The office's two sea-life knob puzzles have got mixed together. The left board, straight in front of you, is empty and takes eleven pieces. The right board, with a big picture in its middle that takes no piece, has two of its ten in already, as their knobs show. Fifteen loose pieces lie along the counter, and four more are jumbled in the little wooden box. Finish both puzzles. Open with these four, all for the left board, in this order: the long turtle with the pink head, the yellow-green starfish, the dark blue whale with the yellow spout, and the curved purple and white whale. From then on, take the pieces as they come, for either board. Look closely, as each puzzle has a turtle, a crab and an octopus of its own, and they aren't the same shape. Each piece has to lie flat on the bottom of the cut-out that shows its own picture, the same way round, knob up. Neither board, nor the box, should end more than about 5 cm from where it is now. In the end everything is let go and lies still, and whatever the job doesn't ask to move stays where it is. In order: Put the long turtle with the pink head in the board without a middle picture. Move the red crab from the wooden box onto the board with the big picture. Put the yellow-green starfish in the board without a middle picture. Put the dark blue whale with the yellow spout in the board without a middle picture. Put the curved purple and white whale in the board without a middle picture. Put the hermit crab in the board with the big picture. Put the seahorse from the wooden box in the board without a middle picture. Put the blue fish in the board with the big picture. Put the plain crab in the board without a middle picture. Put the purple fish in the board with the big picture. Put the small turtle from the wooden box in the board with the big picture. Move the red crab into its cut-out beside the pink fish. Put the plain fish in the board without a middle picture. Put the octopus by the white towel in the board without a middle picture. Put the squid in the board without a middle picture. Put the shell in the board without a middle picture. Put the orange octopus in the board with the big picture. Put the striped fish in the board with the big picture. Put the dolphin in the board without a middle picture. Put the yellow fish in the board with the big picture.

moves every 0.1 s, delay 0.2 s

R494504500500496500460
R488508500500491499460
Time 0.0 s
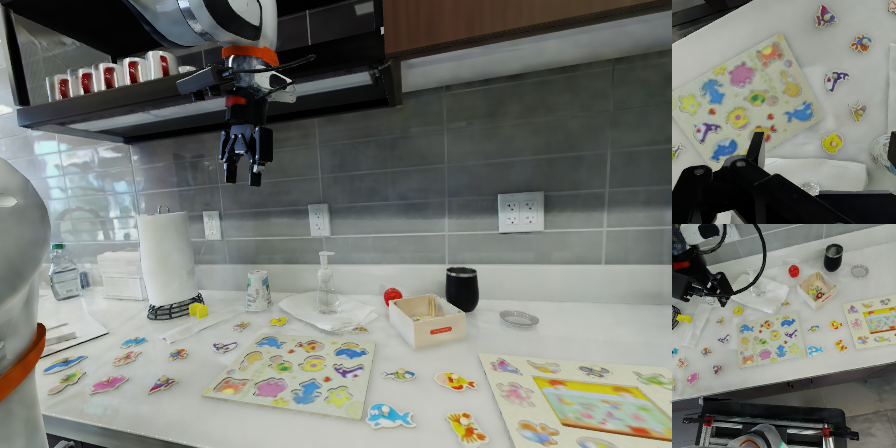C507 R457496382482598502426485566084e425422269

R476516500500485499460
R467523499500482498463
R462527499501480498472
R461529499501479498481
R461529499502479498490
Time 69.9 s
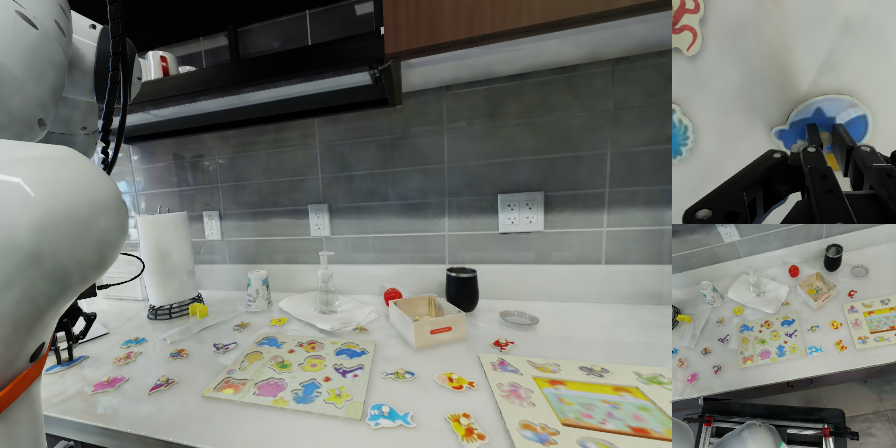C507 R339585398501600500426501433012e410446342

R497501498
R497501499
R498501499
hold
R499498500
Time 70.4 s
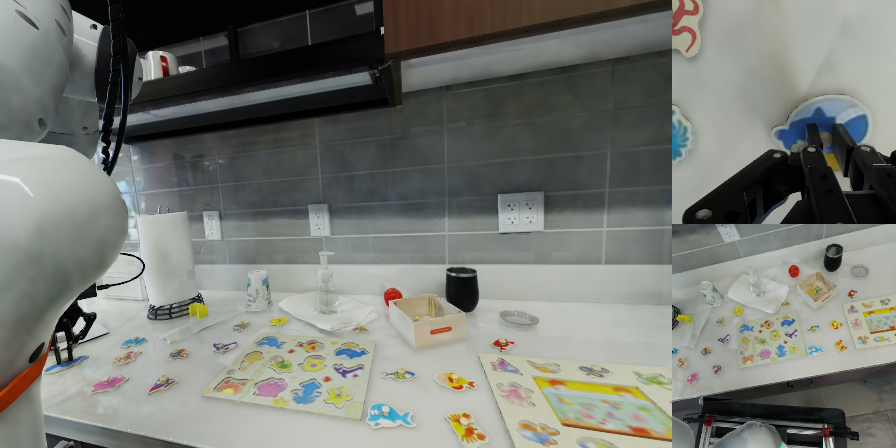C507 R339585397500600500425500433012e411446342

R499495501
R499488501
R500481501
R506469501501501499490
R513459501502503499490
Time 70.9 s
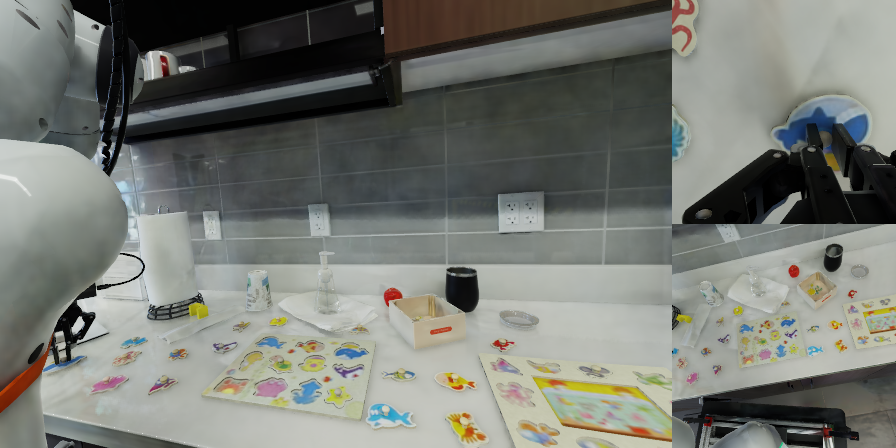C507 R338585397499600499425498433012e411445342

R527460500502505498490
R540465497503506498490
R551475495503507498490
R555483494503507499490
R555488494503508500490
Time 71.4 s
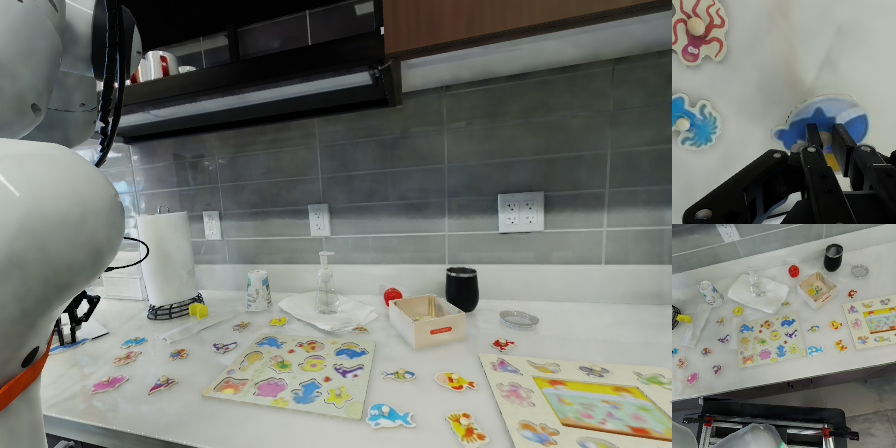C507 R344574398499600500422499437012e416439336

R552491495504508500490
R551492495504508501490
R550493496505507501490
R550493497505507501490
R551492498505508500490
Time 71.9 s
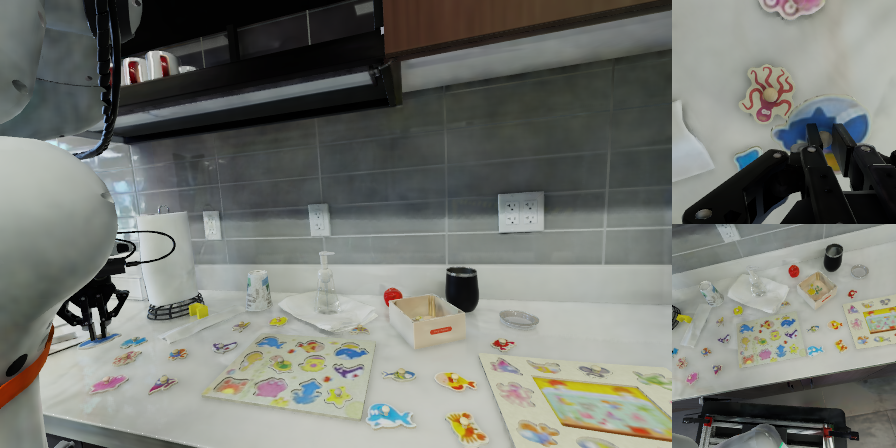C507 R363572397500600500416500446012e422432328

R550492498505508500490
R550492499506508500490
R549492499506507500490
R550492499506507500490
R549492499505508501490
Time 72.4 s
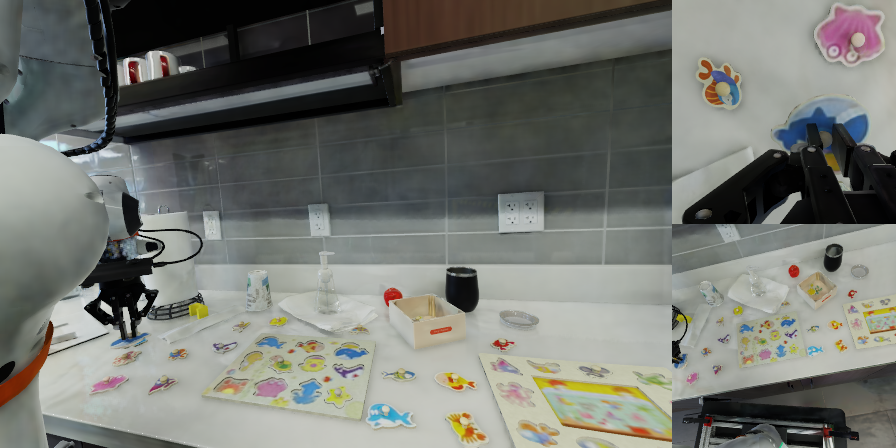C507 R382572396500600502410501455012e427428322

R549492500505508501490
R549492501506508500490
R549492501506507500490
R548492500505506500490
R548492500505506500490
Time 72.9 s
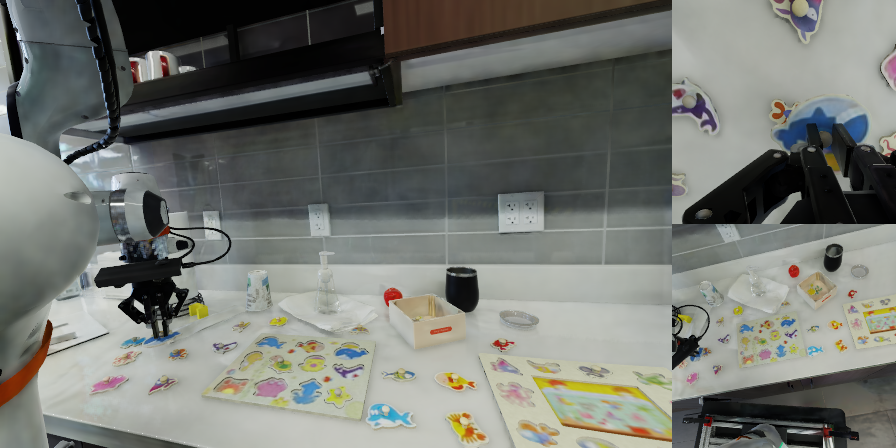C507 R399572395500600504406502465012e430425316

R544492501505505499490
R544493501505505499490
R545493501505505500490
R542493502505504500490
R544493502505504500490
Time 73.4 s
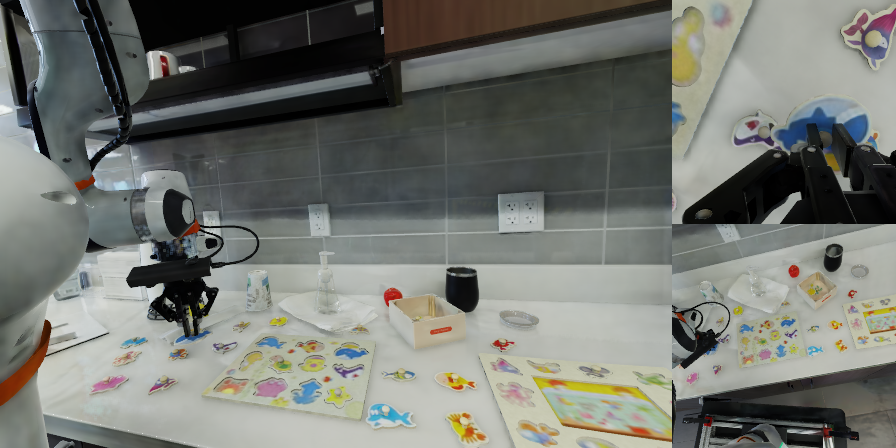C507 R417572394501600506404503473012e432424312

R545493502505505499490
R542493503504505499490
R544493503504505499490
R544493503505506499490
R547493503505506499490
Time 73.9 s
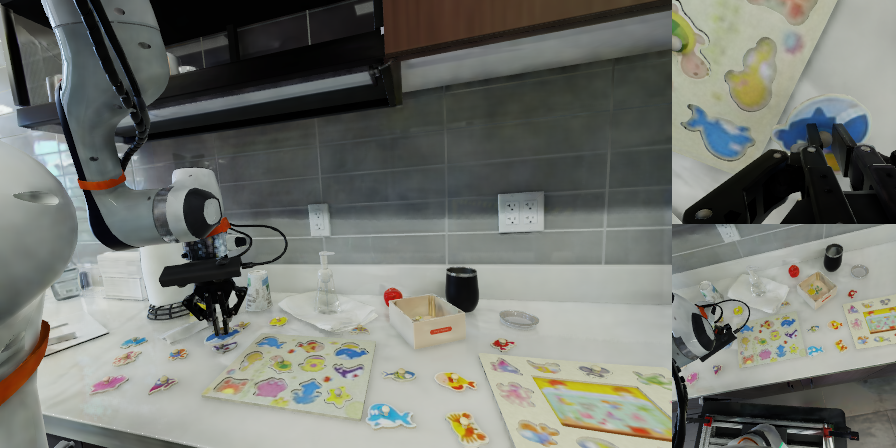C507 R436572393502600508402504481012e436423310

R548494502505507499490
R548494502505507499490
R548494503505507499490
R548495503505507498490
R548495504505507498490
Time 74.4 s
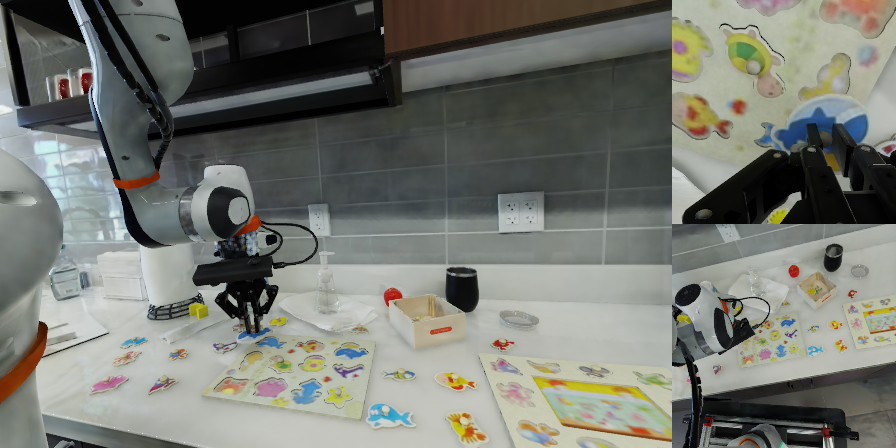C507 R454571392504599510401504491012e439423310

R549496504504507498490
R549497505504507498490
R550498507504507498490
R551499509504507498490
R552500510504507498490
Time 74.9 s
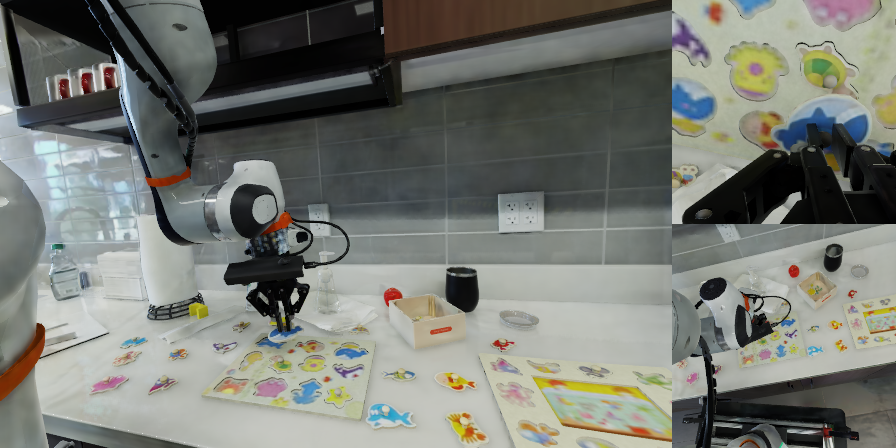C507 R472570390506599513400506502012e443423309

R553501511504507499490
R553504511503507499490
R552506511503507498490
R539506511503504498490
R533511512503504498490
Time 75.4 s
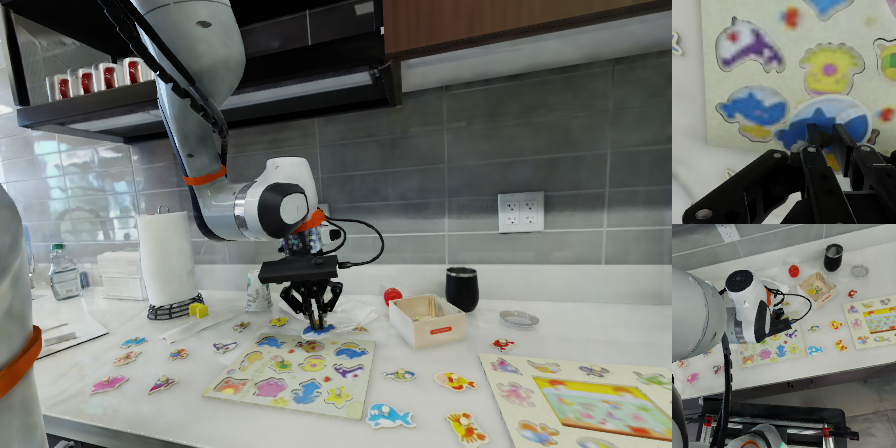C507 R490570389508599514401507513012e448424311

R529514512503503498490
R528515511502504498490
R524513510502503498490
R519513510502503498490
R515513511502502498490
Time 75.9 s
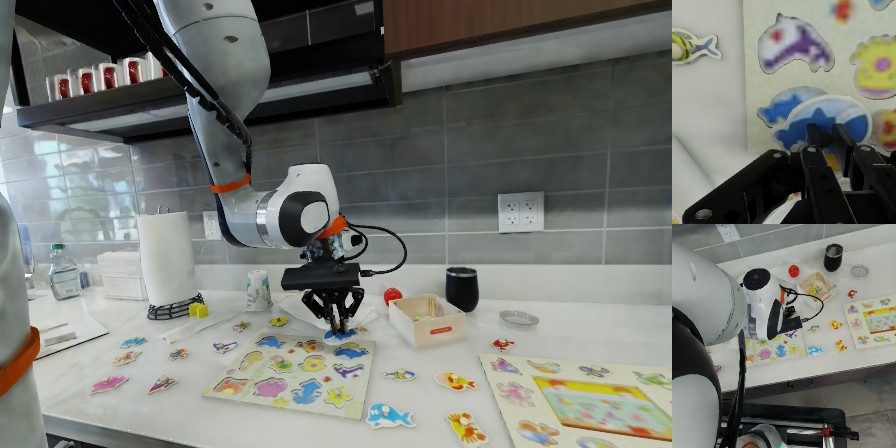C507 R500574389510598515402507519012e453427315

R512513511502502498490
R511512511502502498490
R510511511502503498490
R508510510502502498490
R507510511502502498490
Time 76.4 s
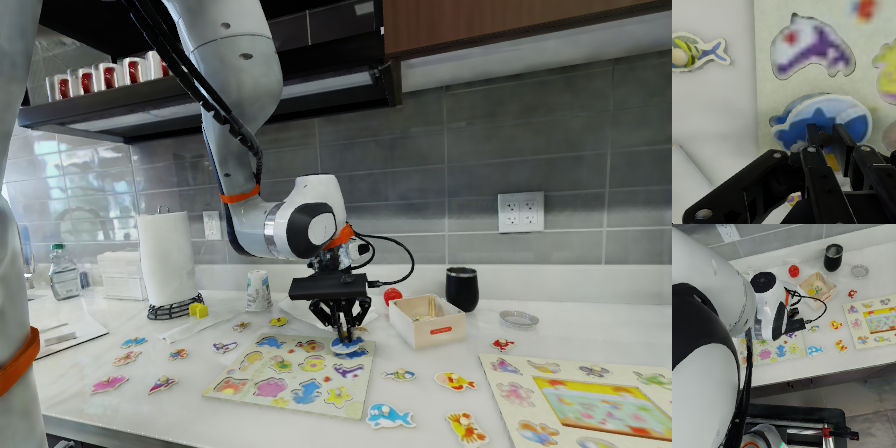C507 R503578389511598515402508521012e456429319

R506508511502502499490
R506505511502502499490
R506503511502502498490
R506501511502501498490
R505500511502501498490
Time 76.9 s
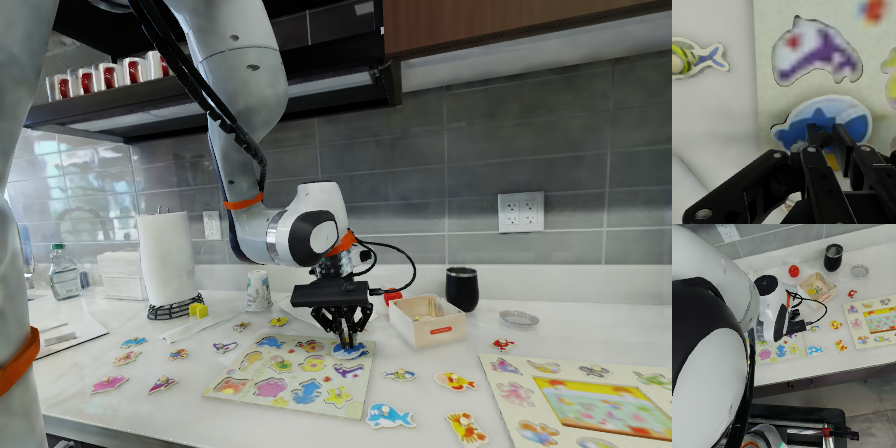C507 R503581389511598515403507522012e457431321

R504501509
R503501506
R502501503
hold
hold
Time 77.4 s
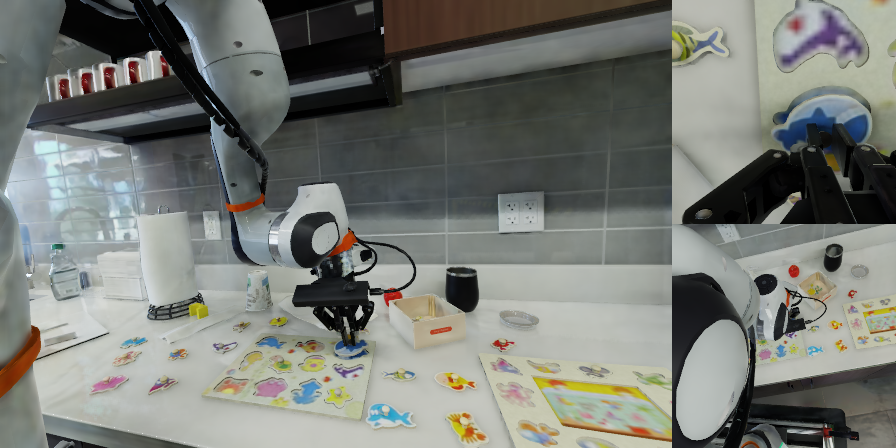C507 R505581392512598517403508523012e458432323

hold
hold
hold
hold
hold
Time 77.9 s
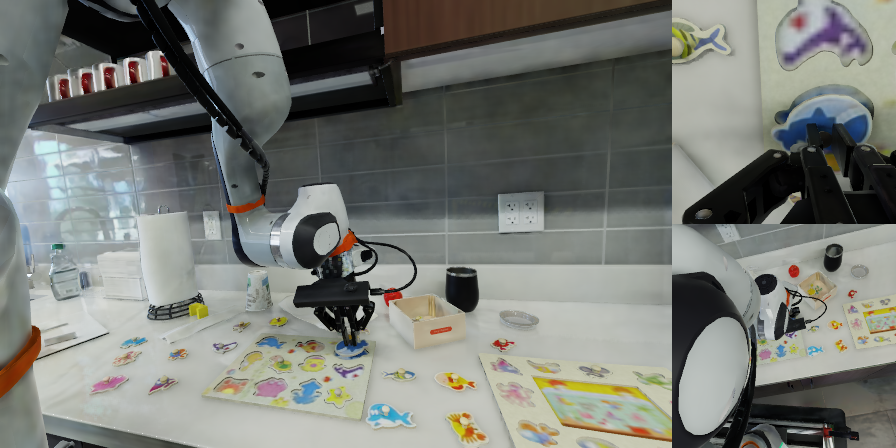C507 R505582392513598516403509523012e458432323

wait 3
R499501498500501500490
R498502498
R498503498
R498505498
R498505497
R497505496
R497504495
R496503495
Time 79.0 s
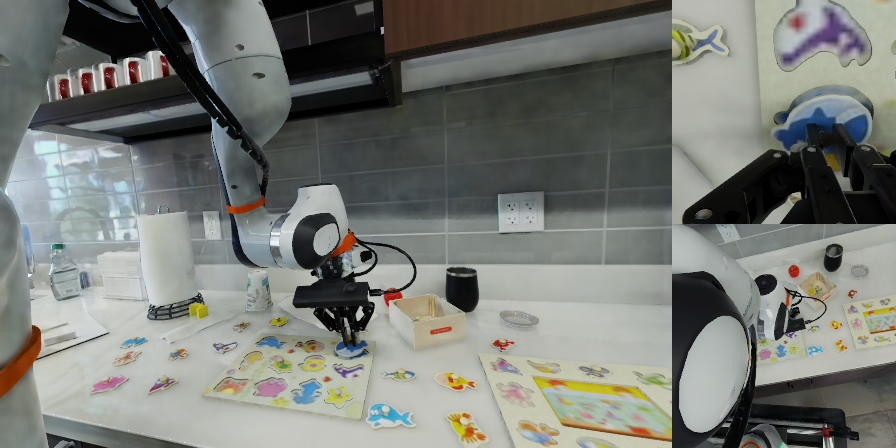C507 R505582392513598516403509523012e458432324

R496503495
R496502495
R497502495500501500514
R497501496500501500506
R497501497500501500506
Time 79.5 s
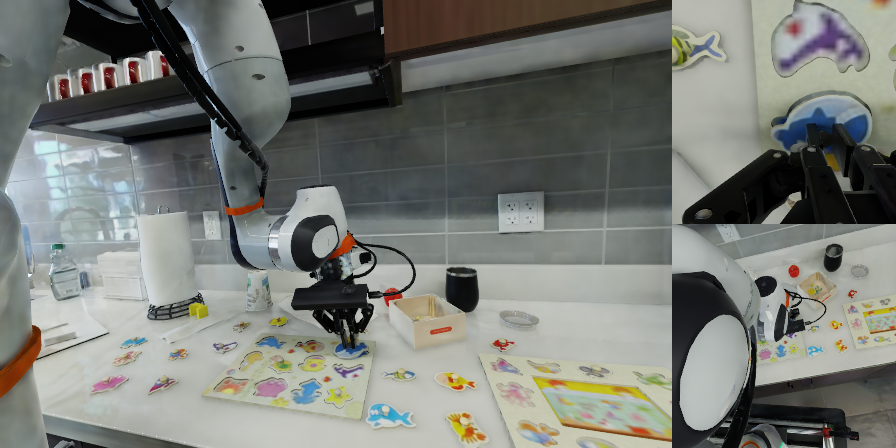C507 R504583392513598516403509524012e458432324

R497501497
R498501497
R498501497
R499500498
hold
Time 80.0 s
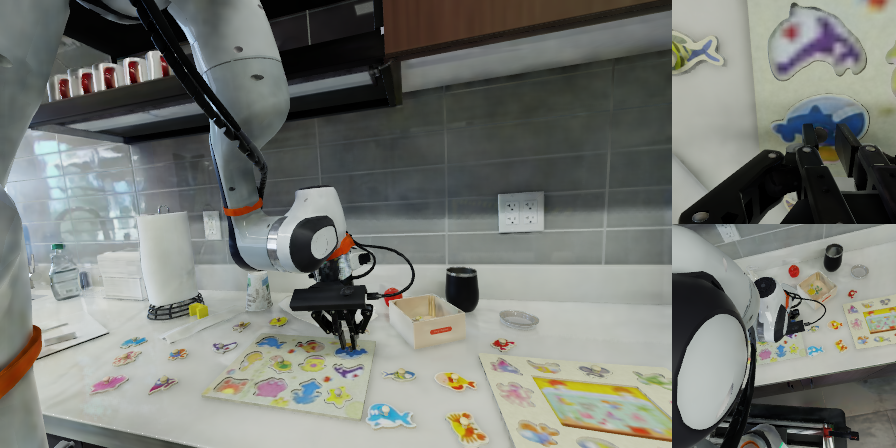C507 R504583391513598516403509524017e458432324

hold
hold
hold
R500499500500500500512
R500498500500500500512
R500498500500500500510
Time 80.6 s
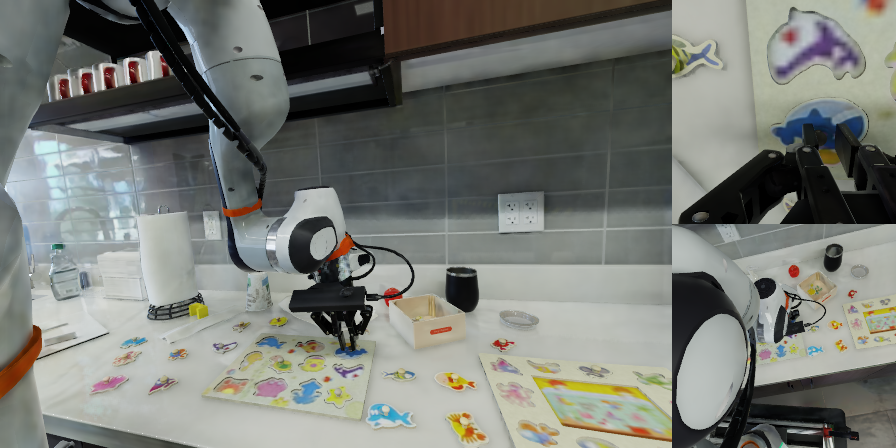C507 R504583391513598516403509525018e458432324

hold
hold
hold
hold
hold
hold
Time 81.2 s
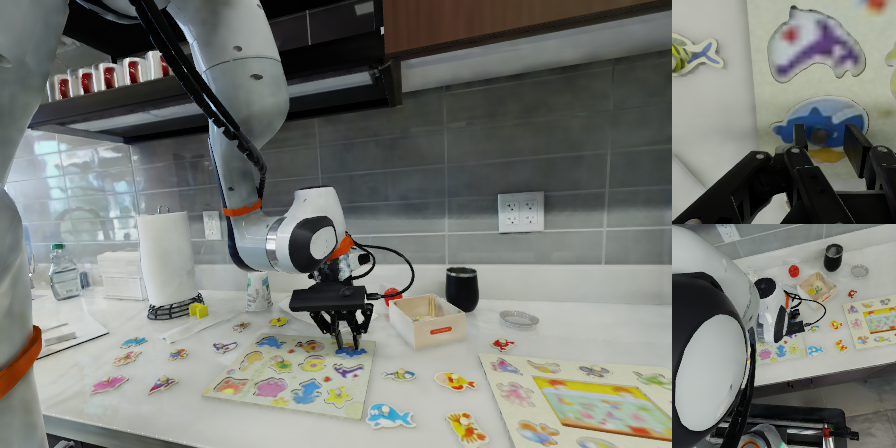C507 R504583391513598516403509525029e458432324

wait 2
R499498499
R500496499
R500490499
R500484499
R489479500499496501500
R479476501498493502500
R466480503497488502500
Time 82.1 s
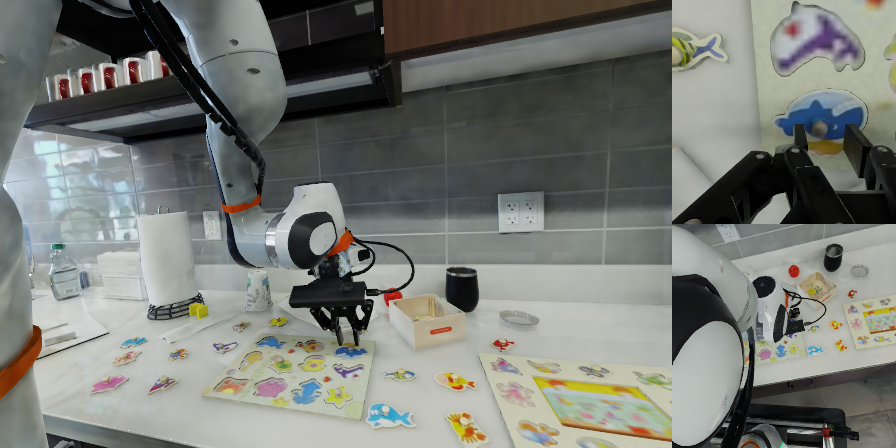C507 R504581391514598517404509525029e457431322

R457485504496484502500
R453491504496482502500
R453495504495481502500
R454498504495481502500
R455498505495481502500
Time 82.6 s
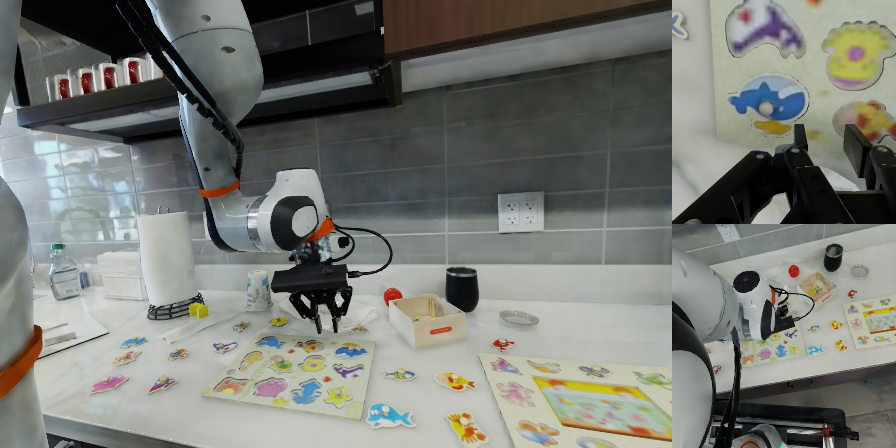C507 R491574394509598516401508511029e451427317

R456499505496481502500
R456499506496482502500
R456499506496482502500
R455498507496482501500
R455498507496482501500
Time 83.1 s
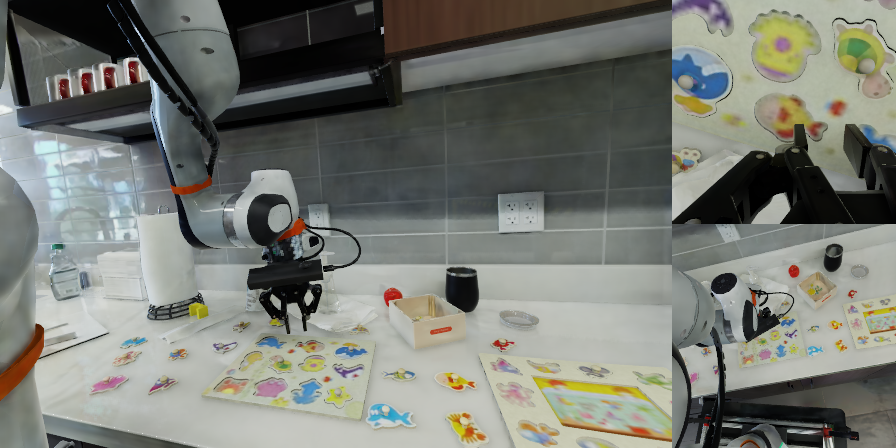C507 R475574396505599513401506491029e447426316

R455498507495481501500
R455498507495481501500
R456498509495481501500
R457498511496481500500
R457498513496481500500
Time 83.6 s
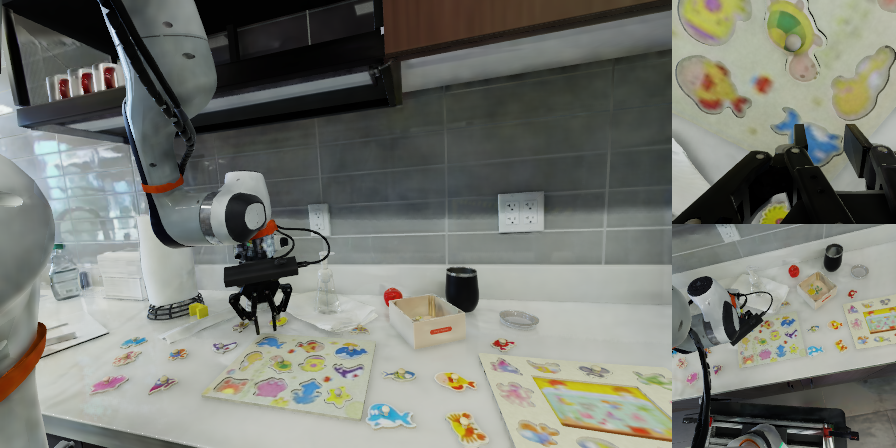C507 R456574398501600509405504469029e442425316

R457500513496481500500
R457502514495481500500
R458506515495481500500
R461510515495483500500
R469512514496486501500
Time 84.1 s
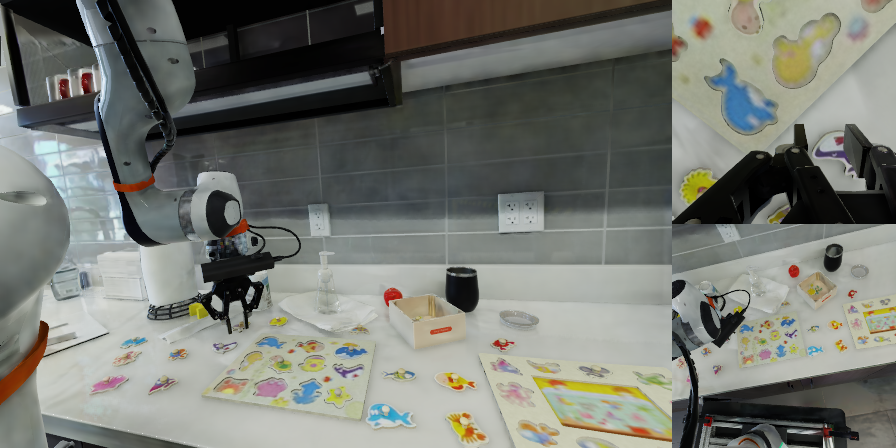C507 R439574399501600505414503449029e439425317

R478518513496488501500
R484521512496490501500
R488522511497491501500
R490521511497493502500
R493519511498495502500
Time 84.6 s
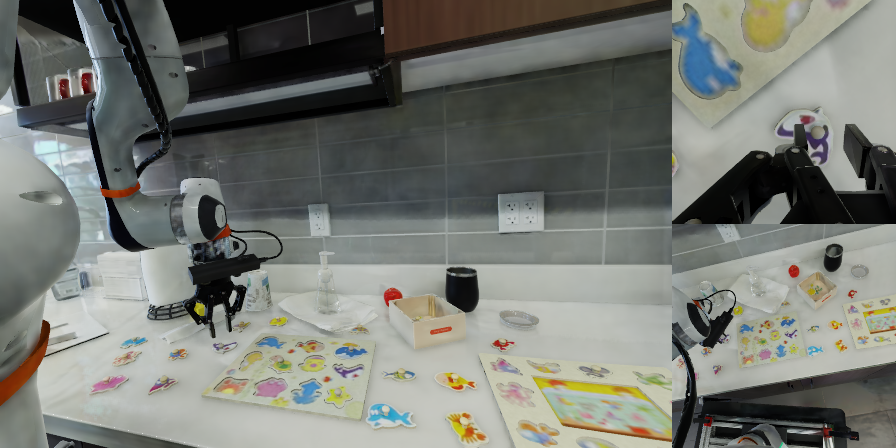C507 R429577401501600502422502437029e438427321

R495517512499496502500
R496516512500496501500
R497515512500497501500
R497515512
R496514512
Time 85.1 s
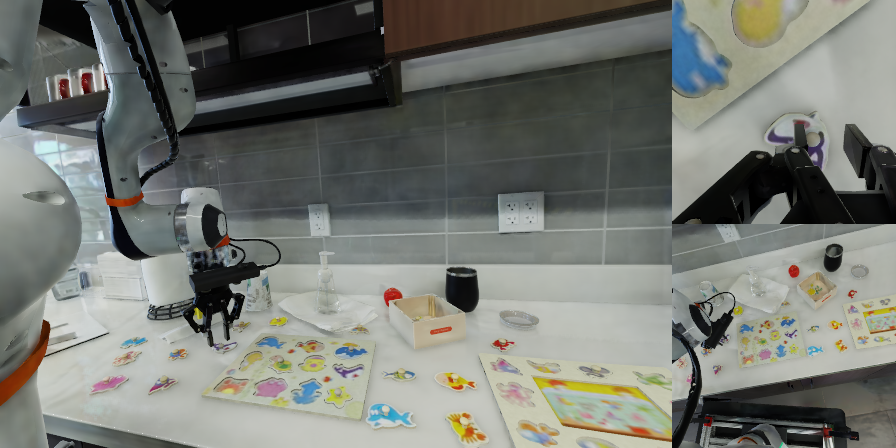C507 R428581400501600499425500434029e439430326

R496512513
R496510513
R496508512
R496507512
R496506512
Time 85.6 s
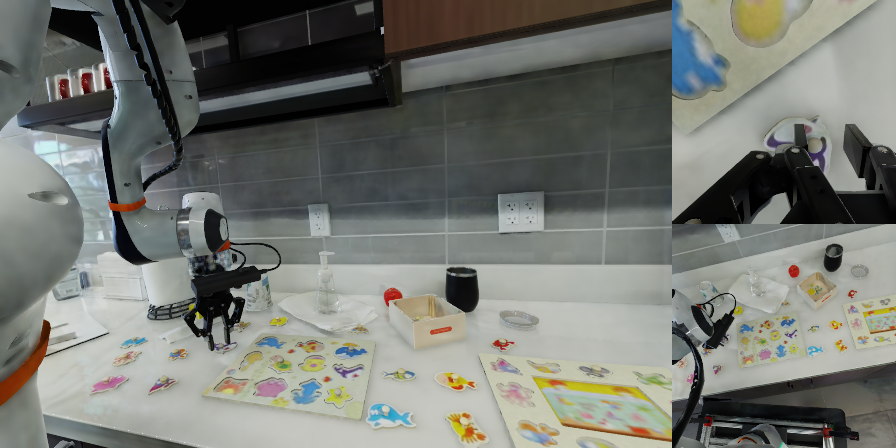C507 R428584401502600498426500433029e439431328

R497506510
R498505507
R499503504
hold
hold
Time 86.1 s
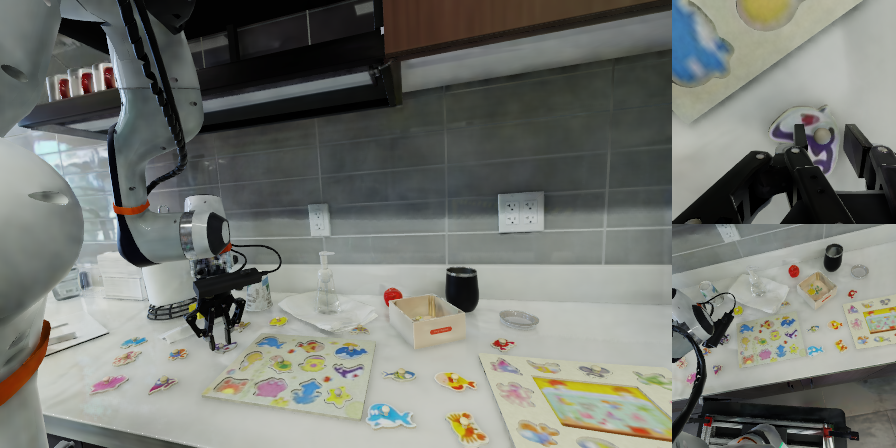C507 R427585403500600499426500433029e440432330

R501498499
R501498498
R501498498
R501498498
R501498498
R501498498
R501498498
R501498498
R501498498500500500470
R501498498500500500470
R501499498500500500473
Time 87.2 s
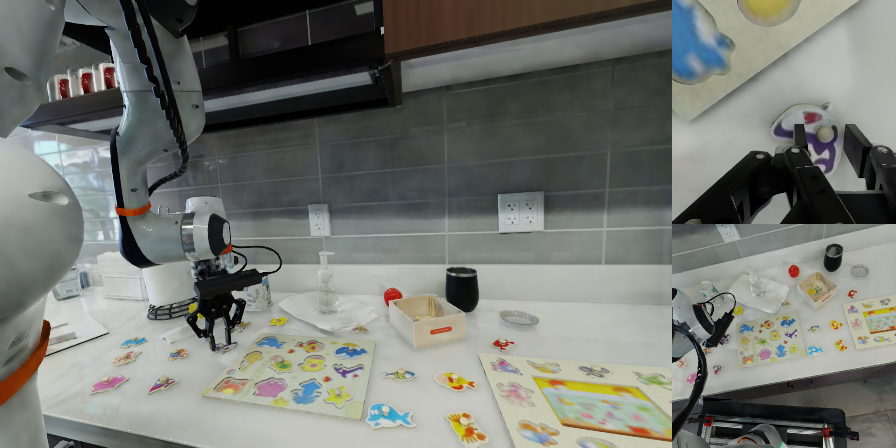C507 R427586404500600499426500433028e440433331

R501499498500500500482
R500496498500500500489
R500493498500500500489
R500486499500500500489
R499481499
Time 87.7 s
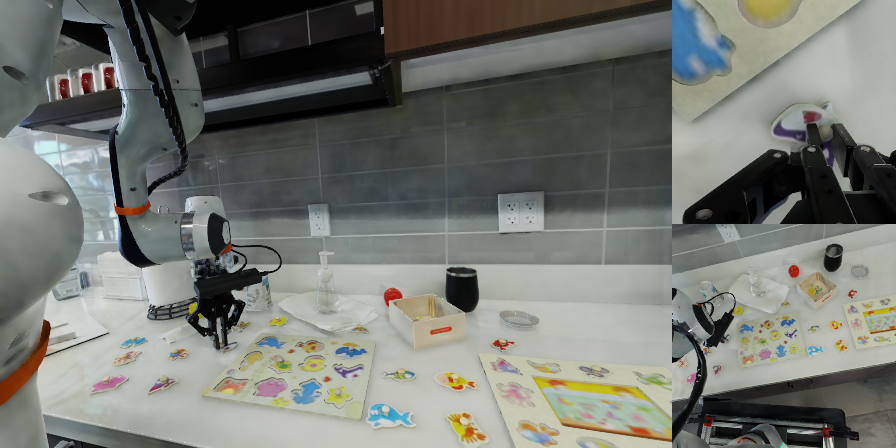C507 R427585404500600500426500433011e440432330

R505473495
R511467491500500501490
R523471485500500502490
R532476481500500502490
R537485477500500501490
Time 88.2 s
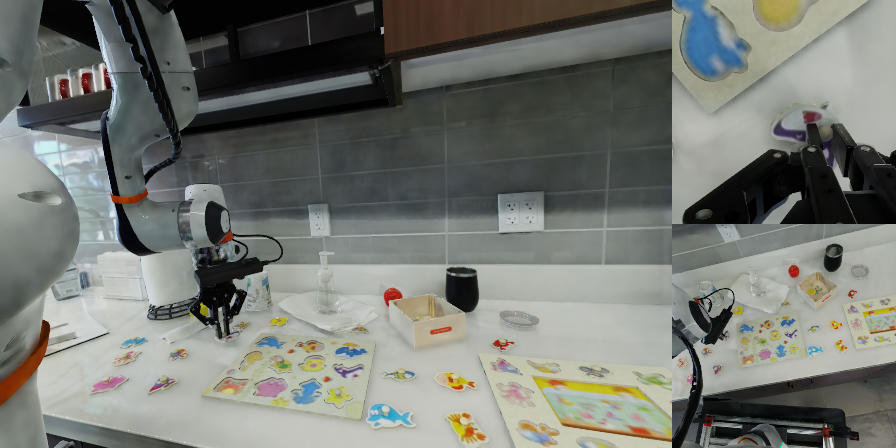C507 R430578404501600502425502434011e439429325

R538491476501500501490
R537495477
R537496480503499502490
R538497483504499502490
R538498484504499502490
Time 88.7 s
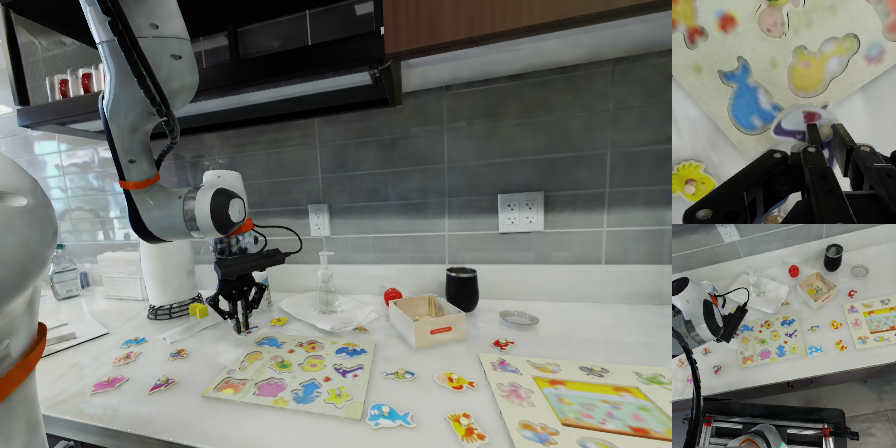C507 R445573397500600503424503435011e440425315

R539499484504500502490
R538499485504500502490
R539499485504499501490
R539499486504499501490
R539499486504499501490
